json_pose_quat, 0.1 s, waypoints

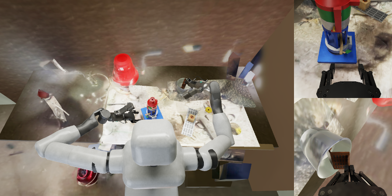R 610 -290 147, 68 40 -62, 33 59 74, 3. L 345 82 110, 25 -78 -57, -95 -30 0, 55. Camera -124 25 1135, 52 -1 -86, -3 -100 -1
{"right": {"position": [0.610, -0.290, 0.147], "rotation": [0.280, 0.305, 0.846, 0.336], "gripper": 0.003}, "left": {"position": [0.345, 0.082, 0.110], "rotation": [0.274, 0.716, -0.522, 0.374], "gripper": 0.055}}

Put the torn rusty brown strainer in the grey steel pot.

{"right": {"position": [0.610, -0.288, 0.147], "rotation": [0.277, 0.305, 0.845, 0.341], "gripper": 0.026}, "left": {"position": [0.345, 0.083, 0.110], "rotation": [0.270, 0.718, -0.526, 0.369]}}
